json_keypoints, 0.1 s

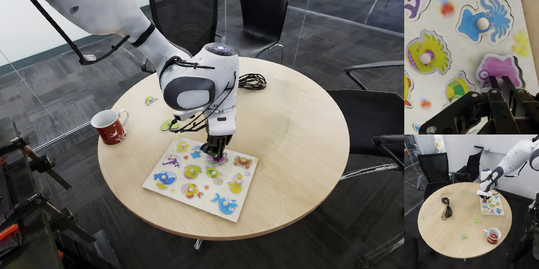R 622 -163 25, -8 2 -100, 99 11 -7, 12. Camera 341 -493 589, 39 56 -73, 75 -65 -9
{"arm": {"points": [631.5, -164.9, 144.9, 606.6, -164.5, 26.4, 638.3, -160.9, 24.1]}}

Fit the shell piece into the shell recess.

{"arm": {"points": [633.7, -164.0, 140.0, 615.6, -164.2, 21.0, 635.9, -162.0, 19.6]}}
